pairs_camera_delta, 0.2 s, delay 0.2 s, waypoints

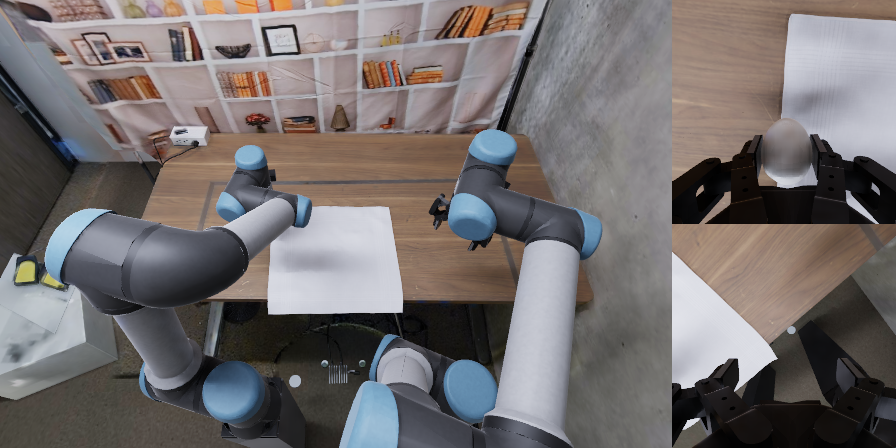R 281 29 881, 2 57 82, 75 54 -39, 85. L -213 -5 1165, 1 56 83, 99 -11 7, 40. Camera 1062, -1 -57 -82

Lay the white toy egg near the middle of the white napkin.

R: position x=+0 y=+0 z=+0 | L: position x=+101 y=+35 z=-27 rotation rx=+0.0 ry=+17.5 rz=+25.6 grip=-40
